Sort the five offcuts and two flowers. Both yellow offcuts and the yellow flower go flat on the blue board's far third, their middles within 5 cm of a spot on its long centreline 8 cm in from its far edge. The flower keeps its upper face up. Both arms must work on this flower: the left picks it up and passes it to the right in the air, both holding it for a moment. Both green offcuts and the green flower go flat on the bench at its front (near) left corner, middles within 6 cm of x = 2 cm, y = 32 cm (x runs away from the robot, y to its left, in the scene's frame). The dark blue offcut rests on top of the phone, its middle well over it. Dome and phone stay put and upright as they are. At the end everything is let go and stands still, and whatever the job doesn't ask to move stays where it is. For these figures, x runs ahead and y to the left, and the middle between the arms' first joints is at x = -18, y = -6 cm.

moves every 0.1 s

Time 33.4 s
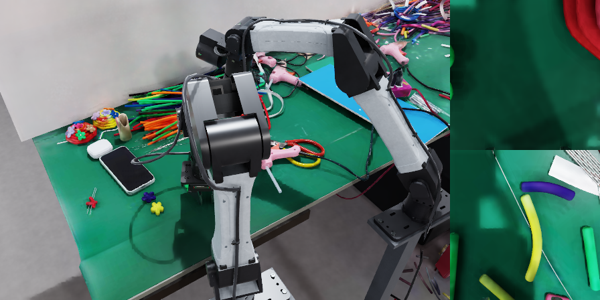C543 R500675459484599503521500598025 L489690406499600497600501501025

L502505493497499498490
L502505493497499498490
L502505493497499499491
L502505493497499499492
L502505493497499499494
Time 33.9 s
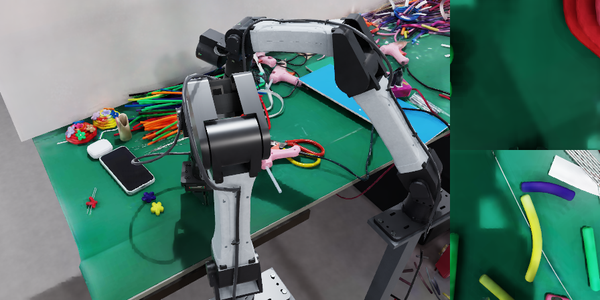C543 R500675459484599503521500598025 L489690406499600497600501501006

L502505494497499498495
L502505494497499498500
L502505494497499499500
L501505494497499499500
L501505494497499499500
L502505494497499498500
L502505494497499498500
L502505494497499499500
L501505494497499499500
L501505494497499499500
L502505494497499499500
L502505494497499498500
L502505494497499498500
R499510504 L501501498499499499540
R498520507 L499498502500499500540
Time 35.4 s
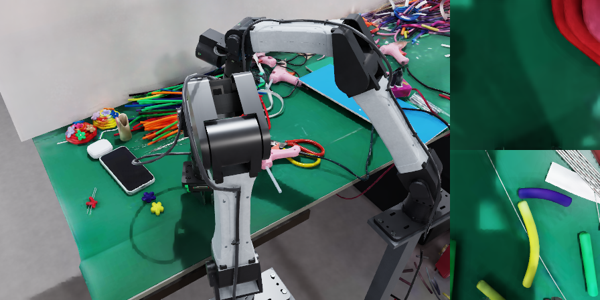C543 R499676460482598504521500598025 L490690406501600497600499501030

R500528507 L498498501500499500531
R503534505498501498500 L497498501500499501512
R504534500498500497500 L495491508503499502506
R504533497497500496500 L494484514507499502500
R508531493496500495500 L494473515507499502500
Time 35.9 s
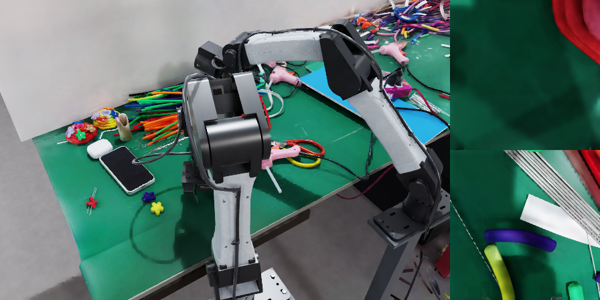C543 R497686464482598505522499598025 L490690406500600497600500501051

R511530491496500494500 L494462515507499502500
R511521491496500494500 L493459514506492502500
R509513492497499496500 L493464513506486501500
R508512493498499496500 L493470510505479501500
R508512493498499496500 L493472509504475501500
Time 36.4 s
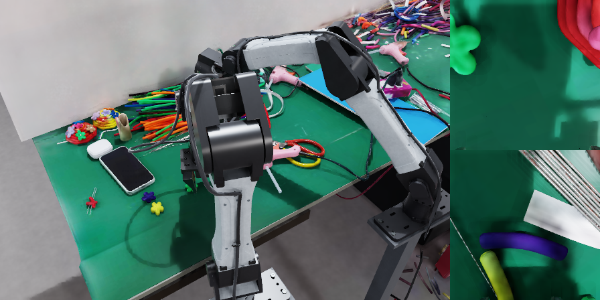C543 R498690463483599504522500598025 L489681408500600497599500512051

R508512493498500496500 L493471509504472501500
R508512493498500496500 L491470510505470501500
R508512493498499496500 L490472510504469501500
R508512493498499496500 L489474511504469501500
R508512493498499496500 L490477512503469501500
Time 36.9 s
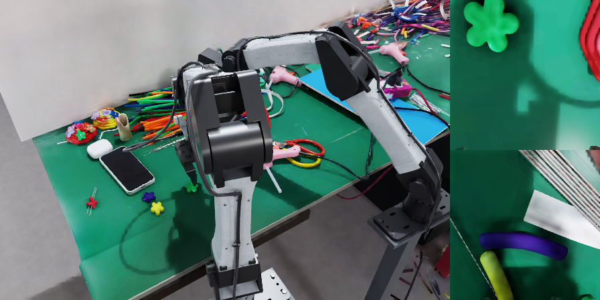C543 R498690463483599504522500598025 L488674409501600497590501544051

R508512493498500496500 L490480512502469501500
R508512493498500496500 L490485512501469500500
R508512493498500496500 L489489511501469500500
R508512493498499496500 L489494513501475500500
R508512493498499496500 L489498514501481500500
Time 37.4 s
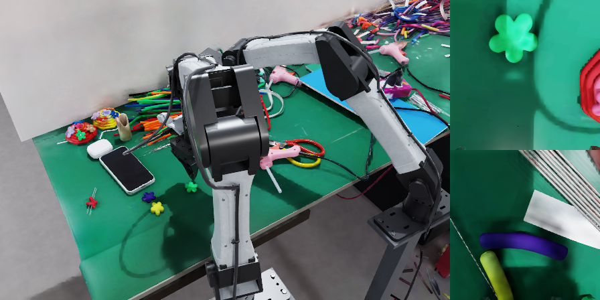C543 R498690463483599504522500598025 L486672413501600496573502569051

R508512493498499496500 L490498512501488500500
R508512493498500496500 L491498509502492500500
R508512493498500496500 L491498509503495501500
R508512493498500496500 L491499510503496501500
R508512493498499496500 L492501510502497500500
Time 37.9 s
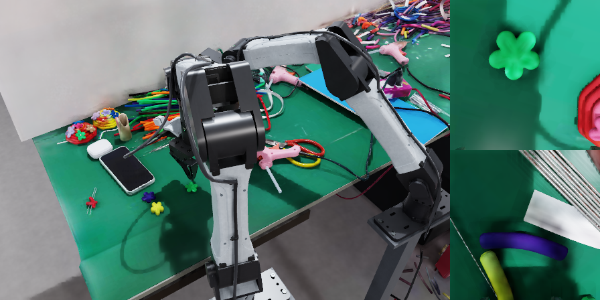C543 R498690463483599504522500598025 L485675415502600495567503574051

R508512493498499496500 L492502509502497500500
R508512493498499496500 L491501509503497501500
R508512493498500496500 L492499508503498501500
R508512493498500496500 L493497505
R508512493498500496500 L494497503
